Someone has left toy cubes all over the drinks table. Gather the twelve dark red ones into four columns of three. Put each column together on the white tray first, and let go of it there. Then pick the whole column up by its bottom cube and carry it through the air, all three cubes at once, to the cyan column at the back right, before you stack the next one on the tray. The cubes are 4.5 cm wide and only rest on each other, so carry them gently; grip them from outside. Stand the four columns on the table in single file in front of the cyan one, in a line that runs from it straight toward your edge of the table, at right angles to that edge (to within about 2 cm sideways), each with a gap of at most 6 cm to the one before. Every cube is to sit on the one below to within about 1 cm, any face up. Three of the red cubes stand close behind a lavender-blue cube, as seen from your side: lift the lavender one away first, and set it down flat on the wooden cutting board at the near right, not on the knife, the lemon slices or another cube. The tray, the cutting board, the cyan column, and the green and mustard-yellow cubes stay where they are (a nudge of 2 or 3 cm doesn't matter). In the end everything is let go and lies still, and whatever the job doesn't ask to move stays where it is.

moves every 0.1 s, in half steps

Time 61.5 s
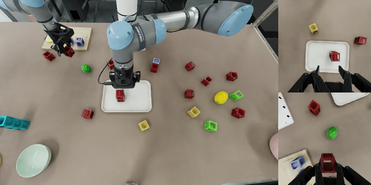C566 R390653387500600500465500406045 L485642324500600500400500496072

R534470475 L538472516
R534468475 L538472516
R532468475 L536472516
R532468477 L536472516
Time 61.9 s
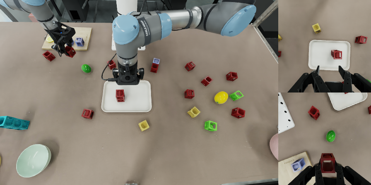C566 R393650384500600500465500406045 L489638326500600500400500496072

R525476482 L529478510
R516482488 L521486507
R509490493 L514492502
R505494497 L510496500
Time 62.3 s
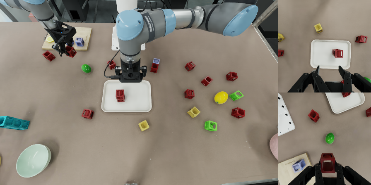C566 R396647382500600500465500406045 L491636327500600500400500496072

R504496499 L506498499
R502496500
hold
hold
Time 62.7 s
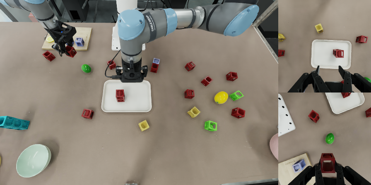C566 R396647382500600500465500406045 L492636327500600500400500495072

hold
hold
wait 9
L508506503
L529522508500496500500
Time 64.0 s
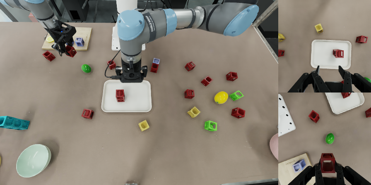C566 R396647382500600500465500406045 L492636327500600500400500495072

L562548519500492500500
L604576532500488500500
L648600549500482500500
L688614567500478500500
